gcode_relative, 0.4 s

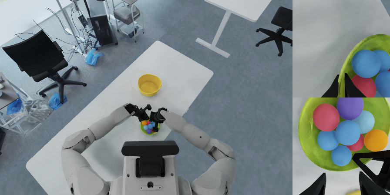R 497 -51 104, 18 20 -96, 16 96 23, 46. L 530 -3 41, -5 -63 -78, -89 -32 32, 7. Camera 37 13 1322, 47 0 -88, -1 -100 0

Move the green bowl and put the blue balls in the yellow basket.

T1 G91 G1 X3.7 Y1.5 Z-10.2 A0.0 B0.0 C0.0 S46.8
T2 G91 G1 X-2.0 Y-0.1 Z0.3 A0.0 B-0.1 C0.0 S0.0
